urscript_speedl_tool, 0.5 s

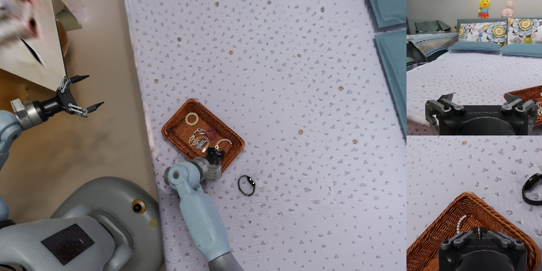R 82 1122 85, 47 82 32, 8 33 -94, 4. L -353 918 282, 83 29 48, 50 0 -86, 104. Camera 1166, 0 99 13, 100 0 0

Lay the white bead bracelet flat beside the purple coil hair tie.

speedl(in_tool([-0.013, 0.010, 0.026, 0.00, 0.00, 0.00]), a=5) # right
rq_move(255) # right
speedl(in_tool([0.000, 0.000, 0.000, 0.00, 0.00, 0.00]), a=5) # left
rq_move(0) # left
